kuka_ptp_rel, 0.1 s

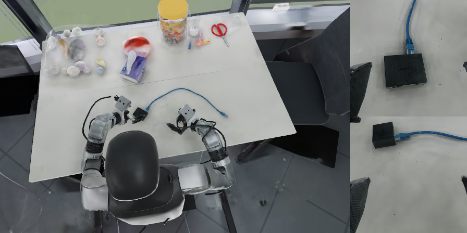R joints -9 -39 -7 -28 31 49 37, 290 -132 78, 63 62 -46, 67 -74 -9, 86. L joints -43 26 -11 -11 -21 71 -32, 346 33 77, 47 -64 -61, -73 -67 13, 86. Camera -68 -80 900, 40 -6 -91, -17 -99 -1

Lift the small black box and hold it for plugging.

L: PTP_REL {A1 -3.09, A2 -1.34, A3 -1.16, A4 1.41, A5 0.62, A6 4.60, A7 1.70}
